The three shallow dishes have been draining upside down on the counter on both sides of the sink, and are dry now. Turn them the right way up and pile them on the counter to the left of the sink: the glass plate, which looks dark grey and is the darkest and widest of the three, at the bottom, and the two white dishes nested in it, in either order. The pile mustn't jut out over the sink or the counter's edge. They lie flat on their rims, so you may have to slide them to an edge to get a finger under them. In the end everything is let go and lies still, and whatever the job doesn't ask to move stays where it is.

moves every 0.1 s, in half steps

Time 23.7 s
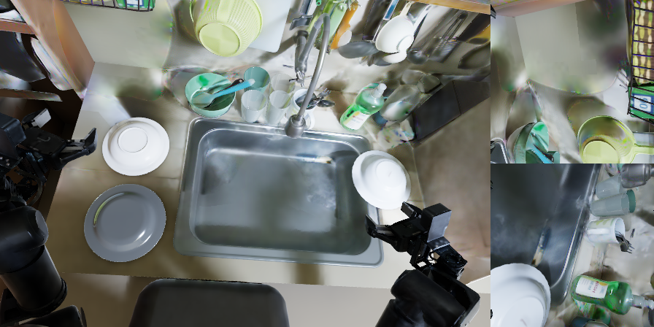C567 R613682300475558578594496533107e581677195 L425651337532527591594503466107e423680226

L500518480493512507500
L500538458487526513500
L491548449484528518493
L489554449482528518493
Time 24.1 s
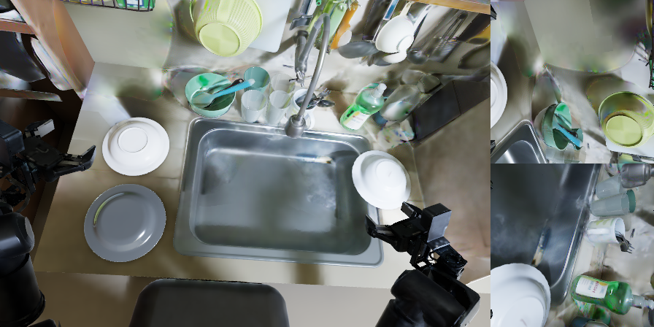C567 R613682300475558578594496533107e581677195 L426657329545537581586507450104e414678219

L491550449484528518491
L491552449484528518494
L493552446484530518493
L493552446482530518495
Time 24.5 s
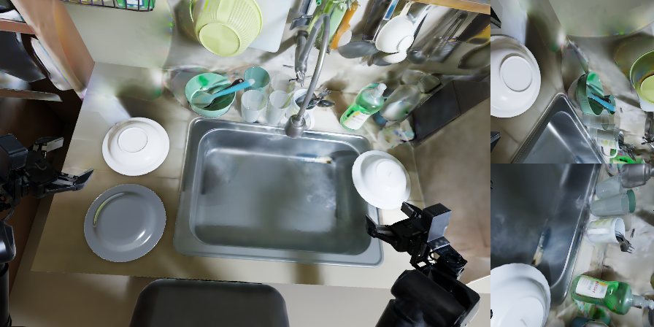C567 R613682300475558578594496533107e581677195 L425667319556551565571511431095e403671210

L493552448482528518494
L493550448484528518500
L493550446484528518493
L491550447482528518495
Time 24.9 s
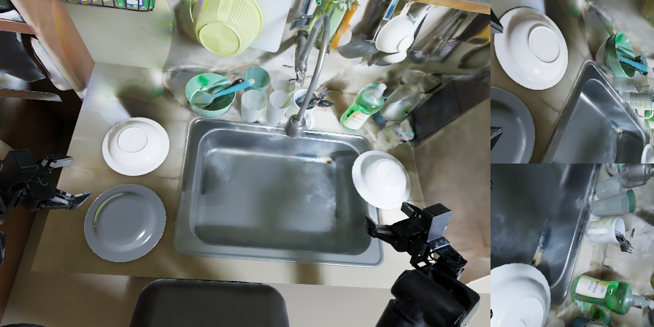C567 R613682300475558578594496533107e581677195 L425676308560565546553510416088e394664204

L493552446482530516493
L492554444483530516495
L494558444485524516495
L495558446487520513500
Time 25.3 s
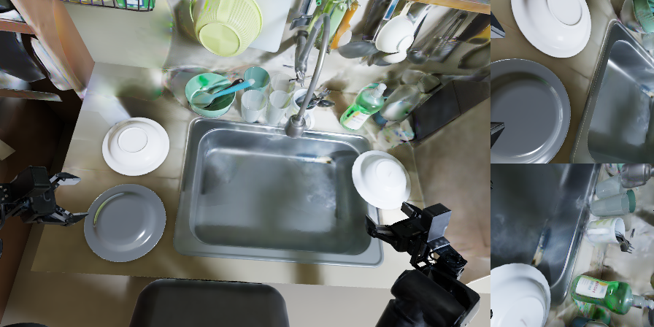C567 R613682300475558578594496533107e581677195 L424686297560575528535506407082e389658199

L497548454489518509500
L496542462491512507500
L497536470493510507500
L499530474492508505500e491486489
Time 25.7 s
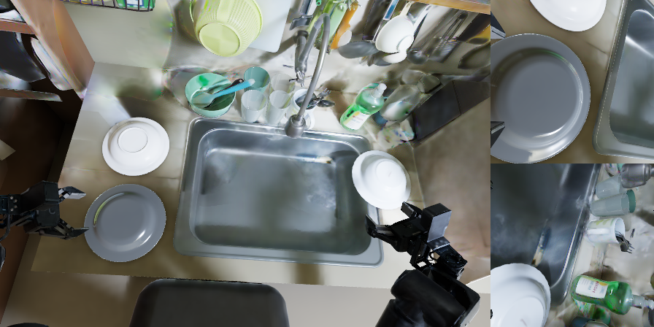C567 R613682300475558578594496533107e581677195 L423694291558580518526503404081e388655196

L500524478494506503500
L498520482496504502500
L499516486498504502500
L499514488
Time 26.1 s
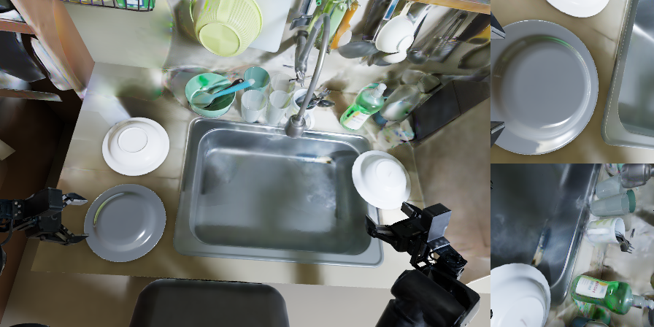C567 R613682300475558578594496533107e581677195 L423697287557581515523501403081e387653194

L499514490498502502500
L499514490496504502500
L499512490
L497510492
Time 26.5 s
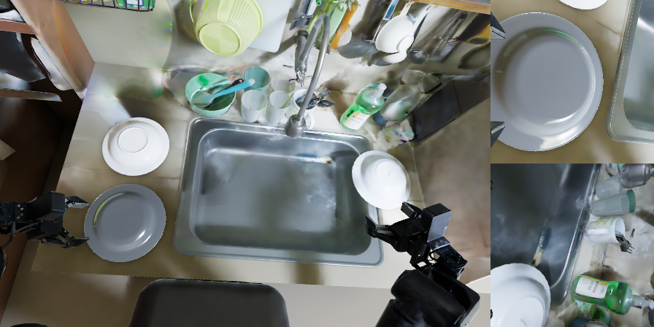C567 R613682300475558578594496533107e581677195 L423699286557581513521500402081e387653194

L499506494
hold
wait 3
R496500502e500500502
R483500512502496504500e503500506
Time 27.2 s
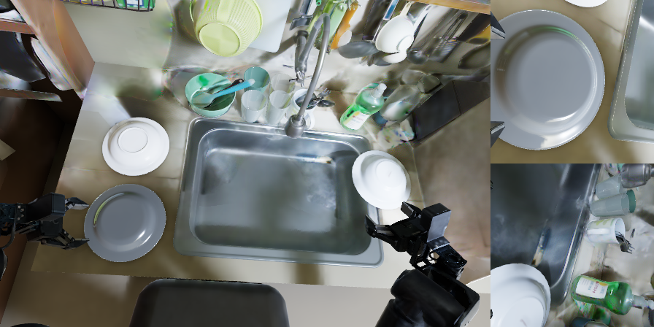C567 R612682301475558578594497533107e581677196 L423700285557582512521500402081e387653193

R462502526503490508500e503502512
R445502538503484512500e506502519
R427500550506478516500e509502525
R409498555508476517500e509502529
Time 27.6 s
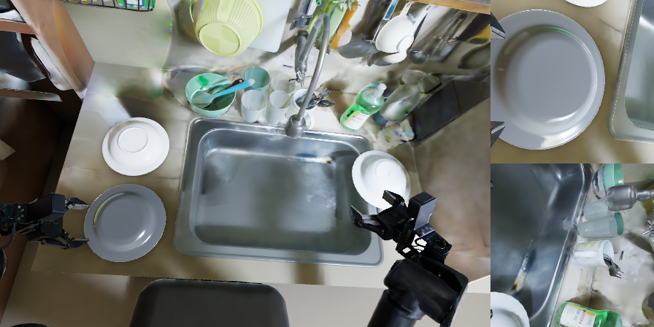C567 R599682309460552575589505544107e583677200 L423700285557582512521500402081e387653193

R393498557506472521500e509502533
R379496554504468524500e512500539
R368492551505466526500e512498543
R356488543503464528500e513498545
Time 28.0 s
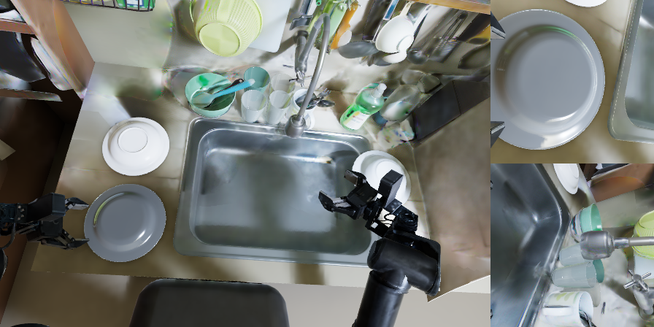C567 R573681319435539565575519564107e585677207 L423700285557582512521500402081e387653193

R349488533501464528500e513496547
R345486522497462528500e513494551
R346486507493462529500e515492553
R351488497491462529500e515488553
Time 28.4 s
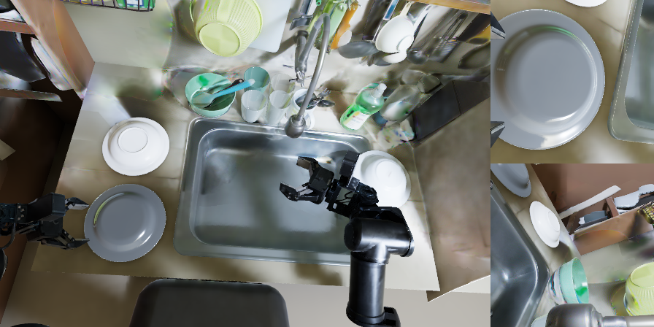C567 R541678322413523543549535580107e587676217 L423700285557582512521500402081e387653193

R358492484487464527500e515486553
R369496473480466524500e515484553
R380500464476466523500e515482553
R392508461472470521500e515480551
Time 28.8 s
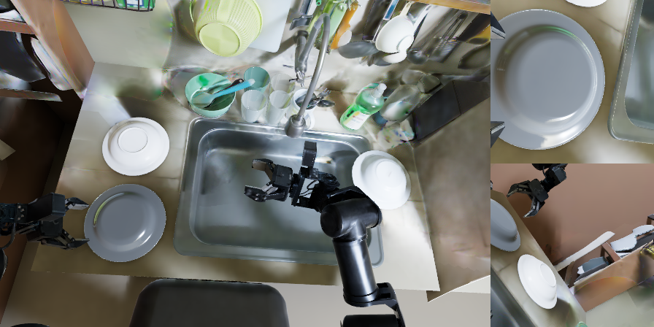C567 R514677315402509518520555581107e590673227 L423700285557582512521500402081e387653193

R407514459470474517500e517478547
R423520457467476511500e517478545
R437528458465480508500e516476543
R450534461462484506500e518474538
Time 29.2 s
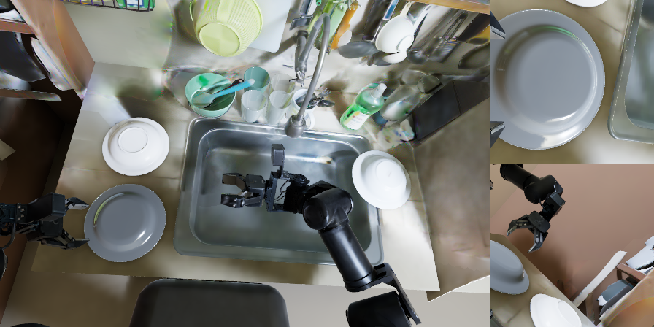C567 R498680306400500501501575566107e593669235 L423700285557582512521500402081e387653193

R464540465462490502500e518474534
R479546472462492498500e517474530
R490550477461496496500e517474530
R500552484463500492500e517474526
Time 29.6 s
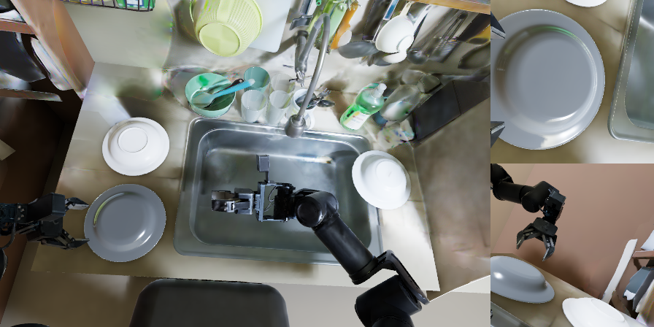C567 R494689300400499497498591541107e596664241 L423700285557582512521500402081e387653193

R509554489465500489500e517476524
R516554494467504489500e514476523
R522554498469506489500e516476518
R526552499473506489500e514478515
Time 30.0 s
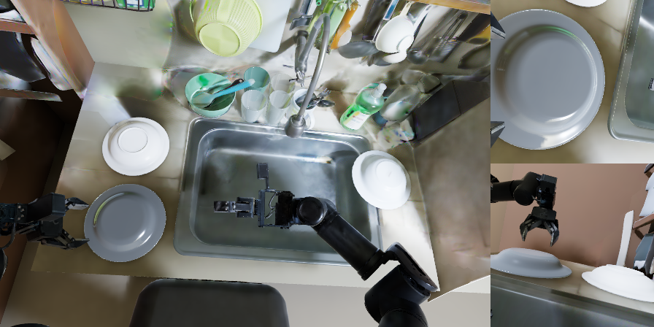C567 R496697299400504499503598520107e599660245 L423700285557582512521500402081e387653193

R528548503477506488500e511482513
R529540505479508490500e511484511
R527536505481508490500e511484509
R523530506487506491500e509488507
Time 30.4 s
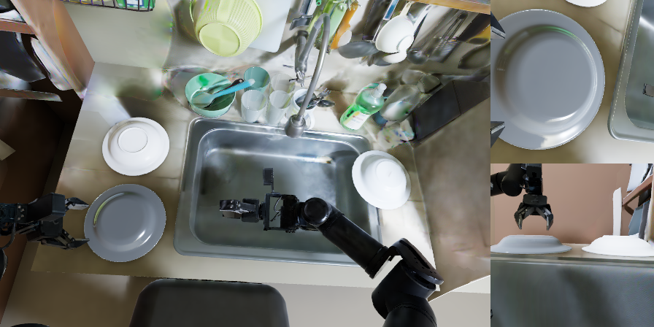C567 R501706299401511504511599503107e601656247 L423700285557582512521500402081e387653193

R519522504491504493500e505492506
R513514505496502496500e502494504
R506506501e502498502
hold
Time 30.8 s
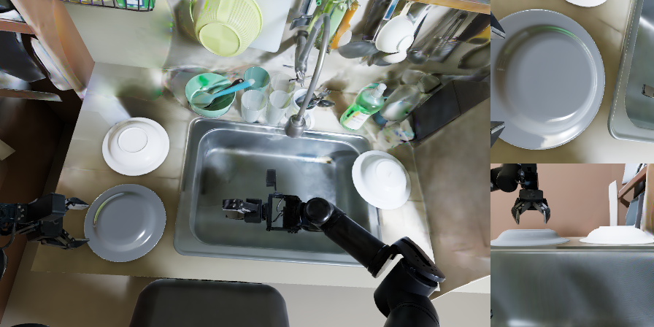C567 R503709300401513505513599500107e602656247 L423700285557582512521500402081e387653193

hold
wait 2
L506520503
L515538509
L515544507
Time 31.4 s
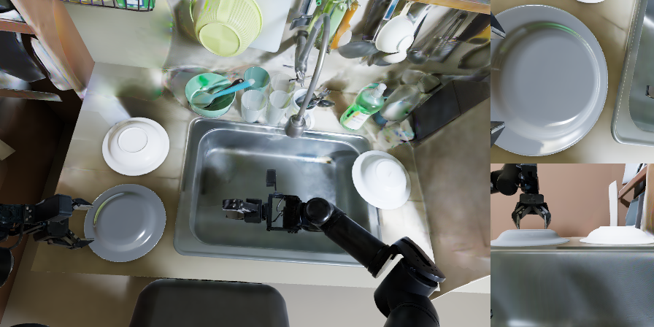C567 R503708300401513505513599500107e602656247 L425704286557582512521500402081e387654194

L511540505
L521522508
L533506513
L544498518
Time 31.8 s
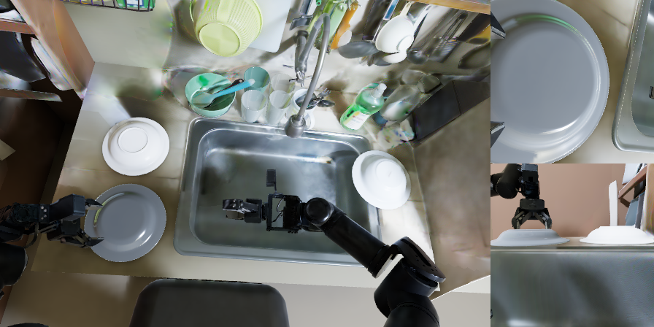C567 R503708300401513505513599500107e602655247 L430709288556582512522500402081e388656197

L550498519
L556498520
L560498520
L561498522
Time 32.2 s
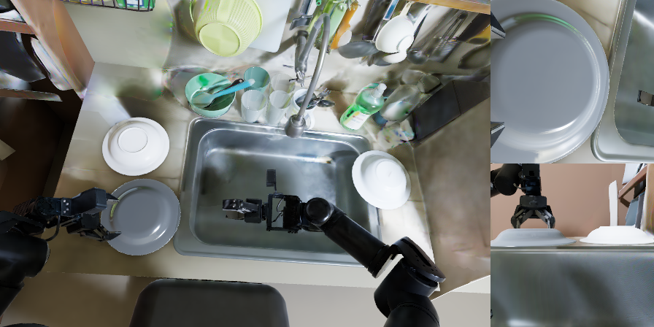C567 R503709300401513505513599500107e602655247 L441708292556582513522500402081e389659203

L562500520
L560500520
L560500518
L558500518
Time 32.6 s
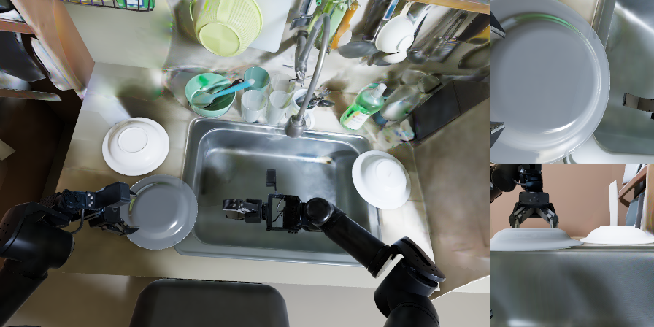C567 R503709300401513505513599500107e602655247 L452708296556582512521500402082e391663211

L554500517
L544500516
L535500513
L519488508
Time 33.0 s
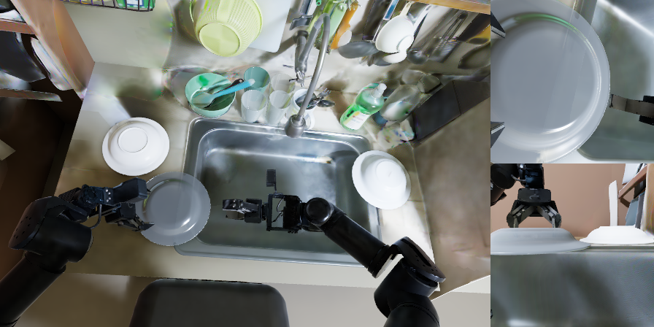C567 R503709300401513505513599500107e602655247 L460708298557582512521500402081e394666217

L506476503
L494448501
L486426499
L488420525502494502500
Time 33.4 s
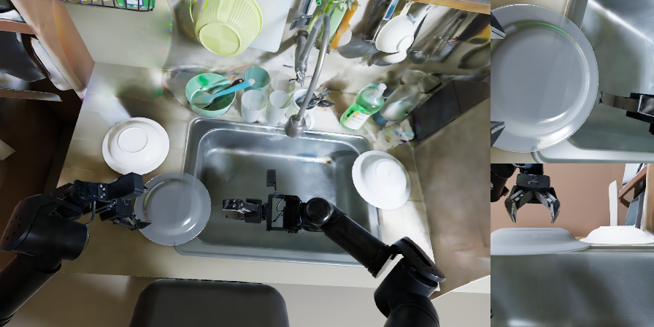C567 R503709300401513505513599500107e602655247 L459698298556582512522499402081e393664221

L492426545502488502500
L496448565504482500500
L497470575502478500500
L498484564500480500500
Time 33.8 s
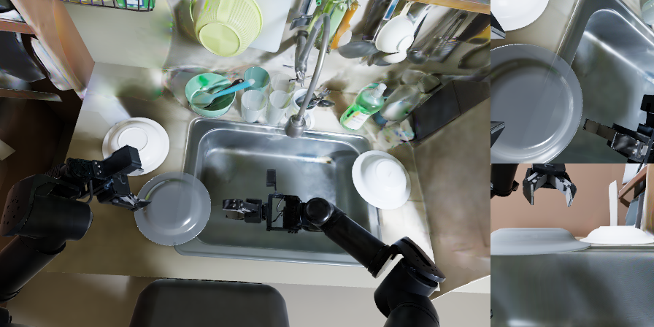C567 R503709300401513505513599500107e602655247 L458690310554582519535499406081e395664233

L499488566502480502500
L497496573502478502500
L498496577500476500500
L499496548500486500500
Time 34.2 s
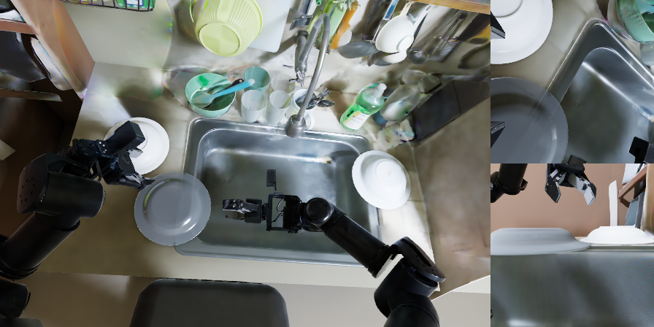C567 R503709300401513505513599500107e602655247 L458689323550582527548499413081e400665243

L499496550502486500500
L495500567500478500500
L496498577500474500500
L499494548500486500500
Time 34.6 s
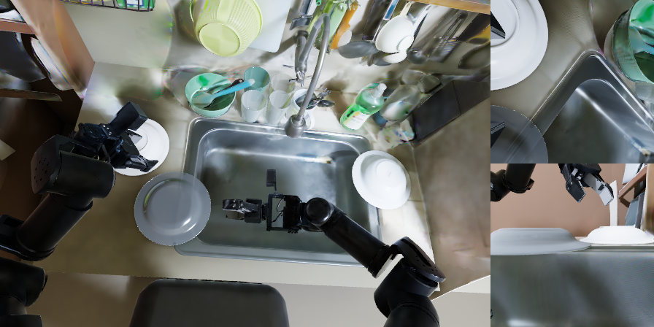C567 R503709300401513505513599500107e602655247 L457689335545582534560500420081e406665251

L499498546500486500500
L494504563500480500500
L497504575500478500500
L495508575500480500500e559500542
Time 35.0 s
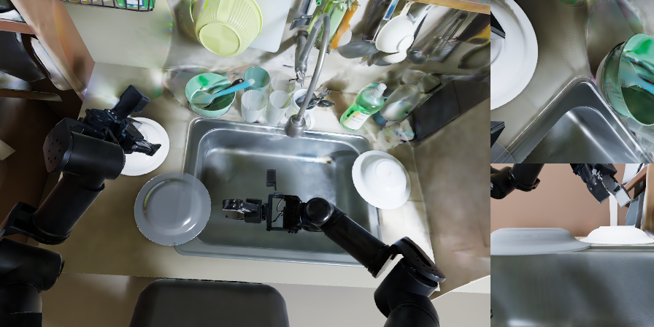C567 R503709300401513505513599500107e602655247 L456690347540583540570500429081e414664258

L497514573500482500500e562500538
L500518564498484498500
L496508545500488500500
L495506535502492500500
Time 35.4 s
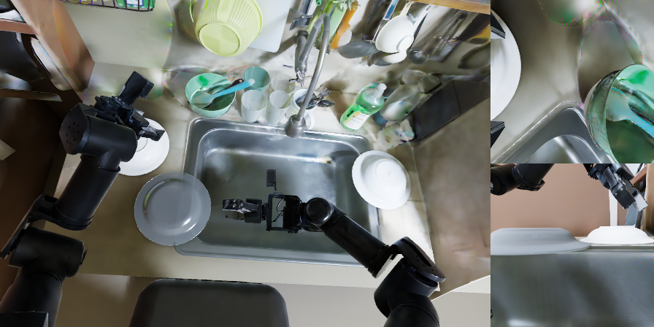C567 R503709300401513505513599500107e602655247 L456693358536583543577500436081e423664264

L495512535500494500500
L495514533500494498500
L497510526500494498500
L496508521
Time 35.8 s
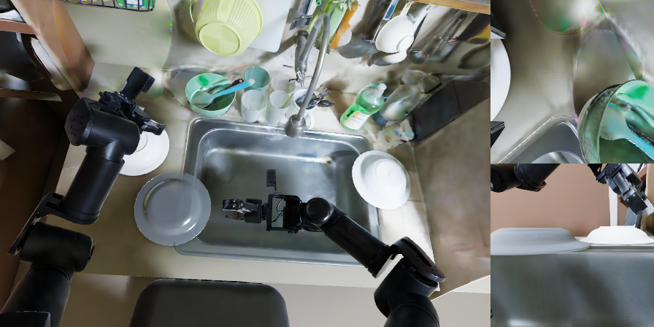C567 R503709300401513505513599500107e602655247 L455696364534583544579500439081e427663266

L498504518
L498504516500496500500
L497504514
L499504514
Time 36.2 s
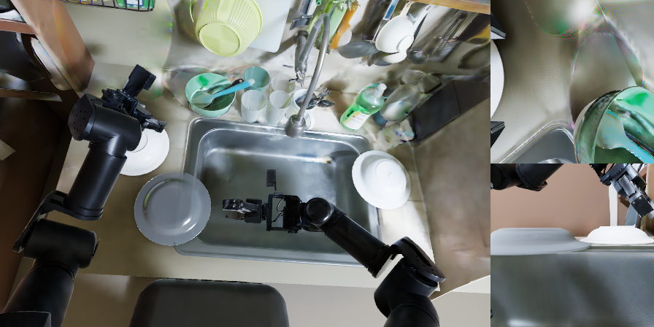C567 R503709300401513505513599500107e602655247 L455698366533583544580500440081e429662268

L495502515502496500500
L497502510
L499500506
hold
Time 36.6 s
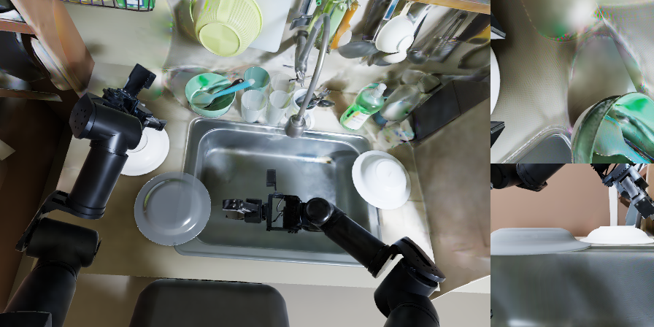C567 R503709300401513505513599500107e602655247 L455699368533583545581500441081e430662268

L498498502
hold
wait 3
R490502499500500500460
R480504498500500500460
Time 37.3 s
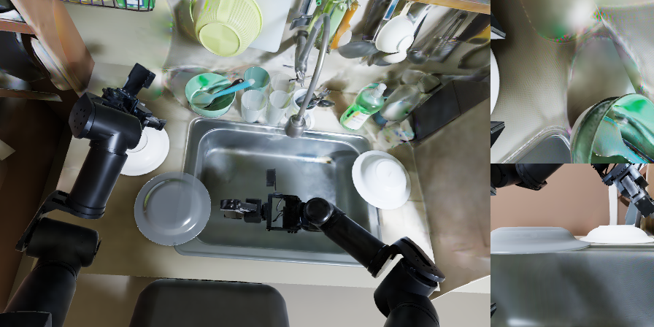C567 R503709300401514505514599500099e602656247 L455698368533583546581500441081e430662269

R471504495498500500460
R469504493498500500461
R469504493500500502475
R471504493500500502486
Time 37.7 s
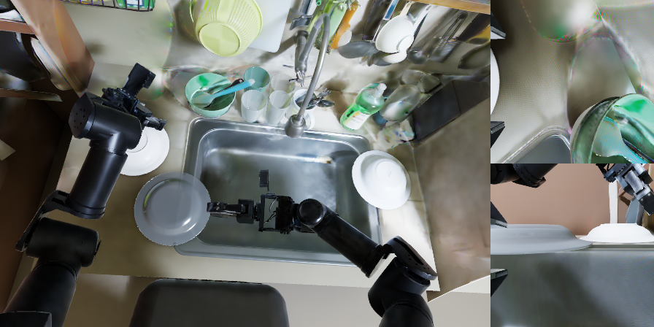C567 R498710299401514505514599500043e599657248 L455698368533583546581500441081e430662269

R475504494
R478502496
R486502499498500500460
R494502499498500500460
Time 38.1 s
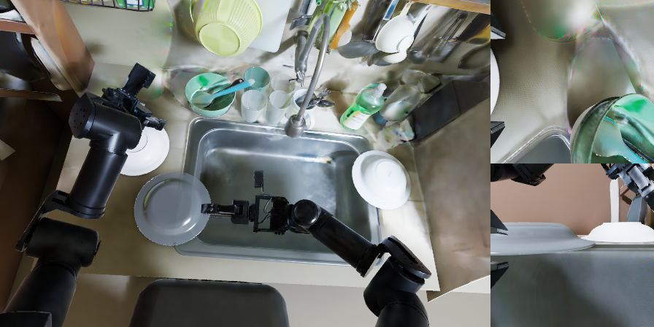C567 R494710299401514505514599500020e598659248 L455698368533583546581500441081e430662269

R498502498500500500473
R498502498500500500489
R498502498500500500489
R500502498500500500489
R504472498501500510490
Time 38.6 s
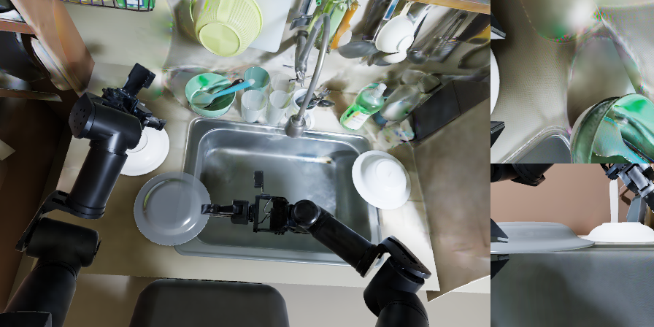C567 R494709299401512505512599500011e598658248 L455698368533583546581500441081e430662269

R508442499502502518490
R514420501506504518491
R518414502511506513493
R521410504519508508495
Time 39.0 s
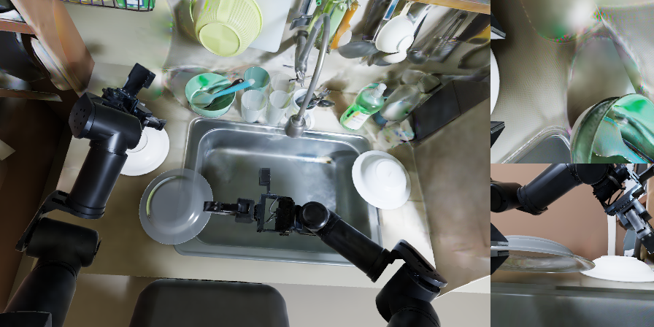C567 R496695298400503508503600505004e604656244 L455698368533583546581500441081e430662269

R520410502524510504500
R514402501530510503500
R512402499532508501500
R508438499518504500497
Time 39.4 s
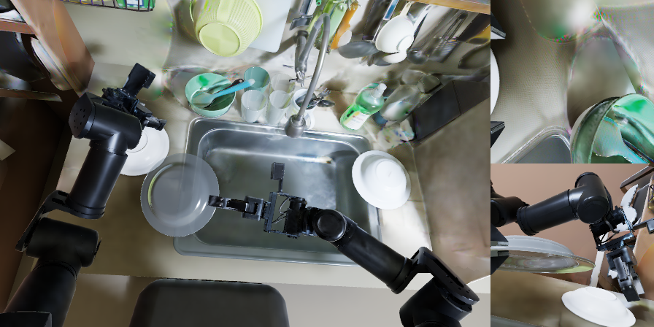C567 R499679298401501515505597524004e612650238 L455698368533583546581500441081e430662269

R504472500506502501497
R500490502
R500490502
R500490502
R500490502
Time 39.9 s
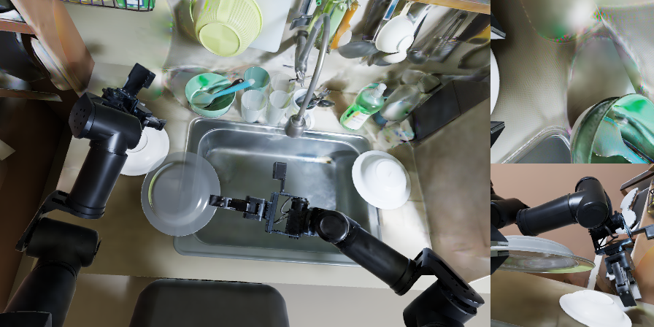C567 R499677298401501515505597525004e613649238 L455698368533583546581500441081e430662269

R498490502
R500494502
R500496502
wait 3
L502520500
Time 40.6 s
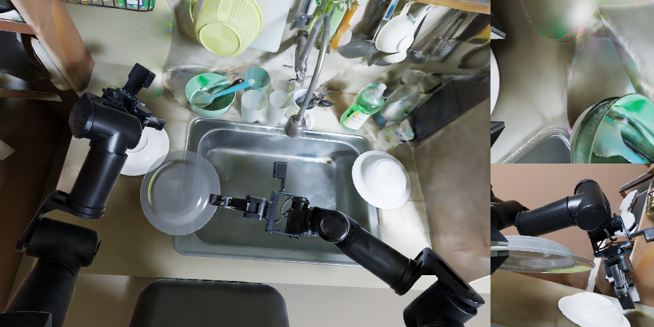C567 R499677299401500515504597525004e613649238 L455698368533583546581500441081e430662269

L504542500
L505554493
L503550492
L492530479
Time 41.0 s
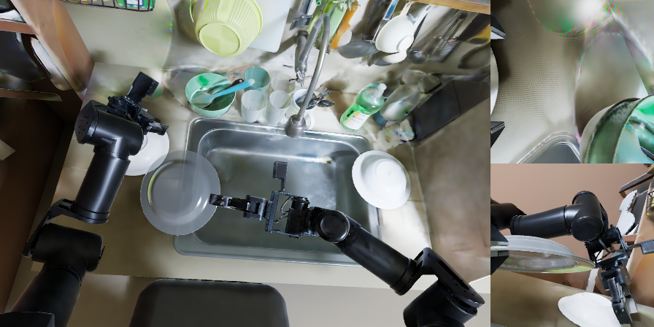C567 R499677299401500515504597526004e613649238 L455707368533583546581501441081e431665265

L480512464
L469504451e454518462
L464504445e451518457
L462506440
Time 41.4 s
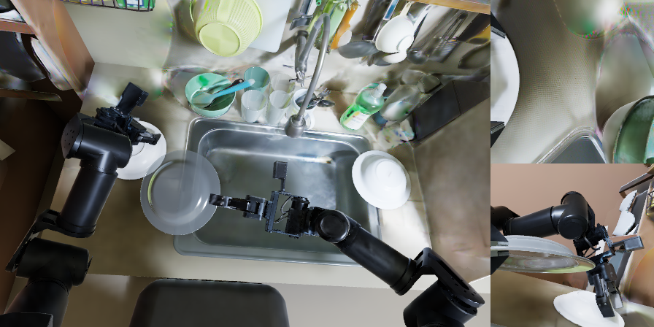C567 R499677299401500515504597526004e613649238 L449707359533582546581501441081e424669258

L463508433
L459508432
L457510430
L461512428
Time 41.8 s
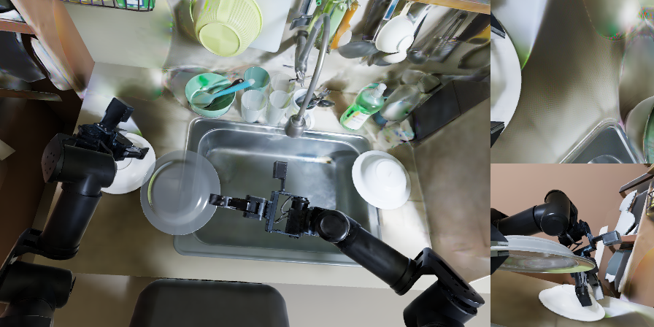C567 R499676299401500515504597526004e613649238 L443706348533582547581501441081e417672249

L464512425
L481512450
L485514447
L481512432
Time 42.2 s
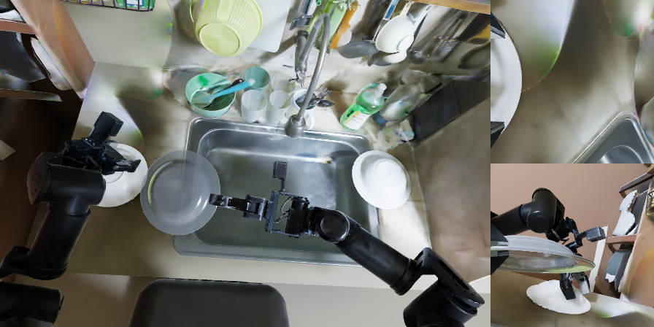C567 R499676299401500515504597526004e613649238 L438706337533582547581501441081e412674238

L484514445
L486514443e499510452
L485512429e500512436
L490514445
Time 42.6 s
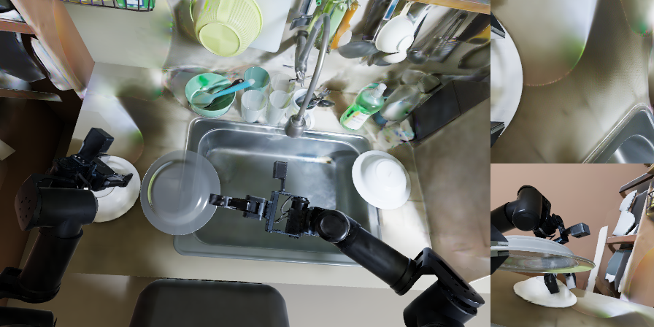C567 R499676299401500515504597526004e613649238 L434706327532582547581502441081e411676227

L490514443
L487514427
L490516441494500499500
L490516441494500499500
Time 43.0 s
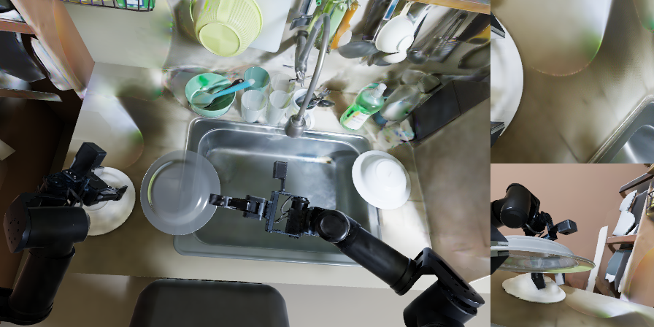C567 R499676299401500515504597526004e613649238 L432706317533582548581502441082e409676217

L487514427494500499500
L490516441494500499500
L490516439494498499500e516500440
L488516425494498499500e520498424
